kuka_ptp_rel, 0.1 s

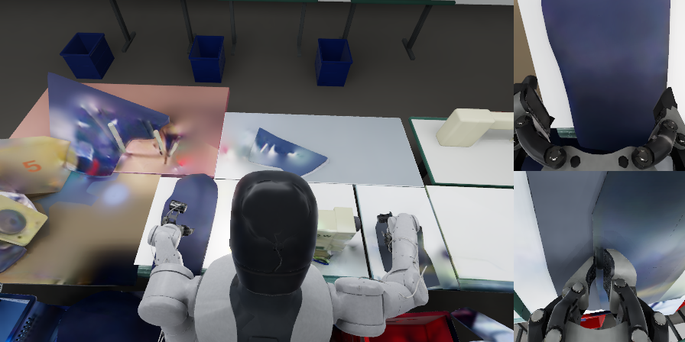R joints -60 -40 73 -51 -57 -20 67, 359 -620 22, 3 -21 -98, 12 -97 21, 8. L joints 97 -91 -113 -123 87 -32 -72, 353 383 154, 55 10 -83, -15 -97 -22, 120. Camera -126 8 1301, 57 3 -82, 5 -100 0

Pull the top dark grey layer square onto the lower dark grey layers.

R: PTP_REL {A1 -0.05, A2 0.01, A3 -0.01, A4 -0.04, A5 -0.01, A6 0.04, A7 0.04}
R: GRIP(0.0)
L: GRIP(120.6)
